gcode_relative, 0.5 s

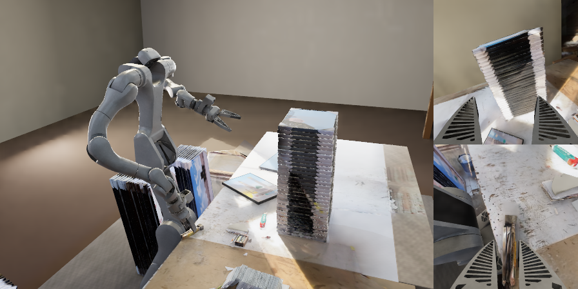R 263 -141 35, 15 45 -88, 94 -34 -1, 46. L 364 254 485, 94 -1 -35, -12 -95 -29, 119. Camera 967 -1663 1095, -32 88 -34, 94 35 0

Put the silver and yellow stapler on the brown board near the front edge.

T1 G91 G1 X1.6 Y4.9 Z-8.9 A-0.1 B0.2 C0.1 S19.9
